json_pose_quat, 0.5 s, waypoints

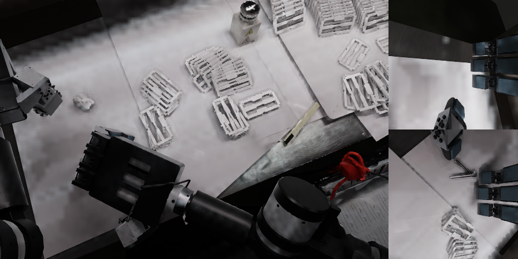R 334 183 20, 14 -12 -98, -89 -45 -7, 61, tips -108 -59 136, -123 -129 134, -96 -146 137, -73 -165 129. L 488 363 119, -9 17 -98, 45 89 12, 43, tips -109 64 133, -109 113 132, -84 132 132, -61 151 125. Camera 288 57 547, 29 -1 -96, -2 -100 0
{"right": {"position": [0.334, 0.183, 0.020], "rotation": [0.012, 0.848, -0.522, 0.091], "gripper": 0.061, "thumb": [-0.108, -0.059, 0.136], "index": [-0.123, -0.129, 0.134], "middle": [-0.096, -0.146, 0.137], "ring": [-0.073, -0.165, 0.129]}, "left": {"position": [0.488, 0.363, 0.119], "rotation": [0.062, -0.225, -0.970, -0.075], "gripper": 0.043, "thumb": [-0.109, 0.064, 0.133], "index": [-0.109, 0.113, 0.132], "middle": [-0.084, 0.132, 0.132], "ring": [-0.061, 0.151, 0.125]}}

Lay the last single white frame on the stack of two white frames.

{"right": {"position": [0.335, 0.185, 0.049], "rotation": [0.010, 0.848, -0.521, 0.092], "gripper": 0.027, "thumb": [-0.108, -0.068, 0.129], "index": [-0.100, -0.101, 0.128], "middle": [-0.075, -0.118, 0.127], "ring": [-0.053, -0.137, 0.121]}, "left": {"position": [0.488, 0.363, 0.120], "rotation": [0.062, -0.226, -0.969, -0.075], "gripper": 0.042, "thumb": [-0.109, 0.063, 0.133], "index": [-0.109, 0.114, 0.132], "middle": [-0.084, 0.131, 0.132], "ring": [-0.061, 0.150, 0.125]}}
